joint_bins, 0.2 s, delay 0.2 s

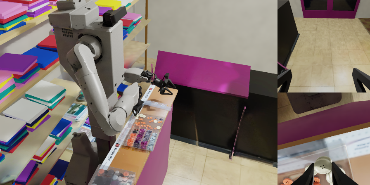R joints -44 -31 97 118 49 -18 84, 244 36 25, 1 0 -100, 26 96 0, 26. L joints -30 3 2 -126 4 27 0, 451 240 143, 93 -1 -36, 0 -100 1, 89. Camera 808 -1447 1294, -28 77 -56, 94 34 0

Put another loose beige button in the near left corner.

131 128 125 128 131 129 131 115 128 128 128 128 128 128 128 253
